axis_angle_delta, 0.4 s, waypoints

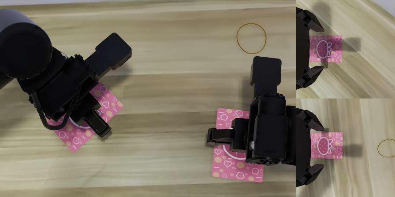R 261 -159 12, 0 0 -100, -11 -99 0, 107. L 326 157 13, 0 0 -100, -71 -70 0, 107. Camera 164 6 857, 22 3 -98, 1 -100 -2

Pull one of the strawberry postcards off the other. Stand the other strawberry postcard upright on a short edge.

right position: 0.1 0.4 -0.8; rotation: 0.89 -0.41 0.21 0.1
left position: 0.0 0.1 -0.8; rotation: 0.40 0.88 0.26 0.1
